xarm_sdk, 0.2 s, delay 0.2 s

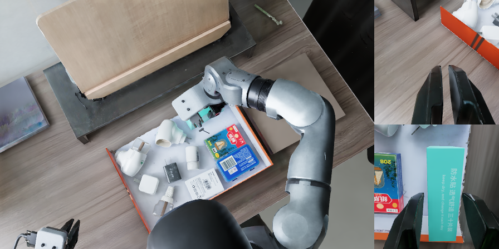R 312 -152 62, -2 16 -99, 100 5 -1, 38. L 204 210 114, 60 -56 -58, -68 -74 2, 7. Camera 90 13 975, 22 -11 -97, -46 -89 0
right.set_servo_cartesian([311.9, -152.1, 61.8, -179.4, -9.2, 92.7])
right.set_gripper_position(399)
left.set_servo_cartesian([204.5, 209.7, 113.6, 178.4, -54.9, -41.4])
left.set_gripper_position(72)

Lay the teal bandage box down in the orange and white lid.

right.set_servo_cartesian([311.0, -151.5, 61.6, -179.4, -9.2, 92.7])
right.set_gripper_position(291)
left.set_servo_cartesian([204.6, 209.4, 113.7, 178.5, -54.9, -41.4])
left.set_gripper_position(68)
